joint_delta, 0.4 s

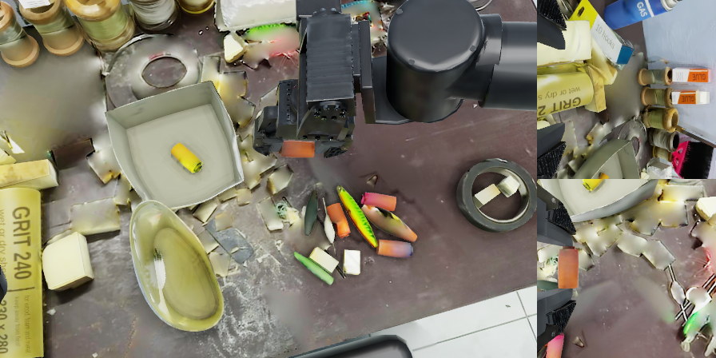R joints -85 -47 96 -111 -164 7 -75, 411 -109 90, 8 6 -100, -28 -96 -8, 49. L joints 19 9 28 -154 -13 72 -55, 374 331 144, 79 -22 -57, -26 -96 0, 82. Camera 167 -3 767, 30 -8 -95, -26 -97 0

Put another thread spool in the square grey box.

R500586487565510473522489
